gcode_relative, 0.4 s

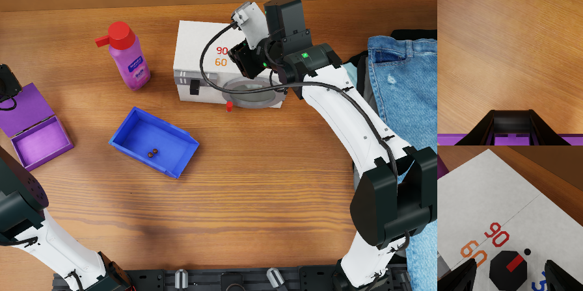R 486 -27 209, 58 47 -67, 64 -77 1, 50. L 449 529 119, 47 28 -84, 51 -86 0, 24. Camera 28 28 894, 33 -1 -95, -2 -100 0

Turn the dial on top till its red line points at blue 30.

T1 G91 G1 X2.3 Y2.6 Z-11.2 A0.2 B-0.5 C-0.1 S50.5
T2 G91 G1 X0.0 Y0.4 Z0.2 A0.1 B0.0 C0.1 S17.1
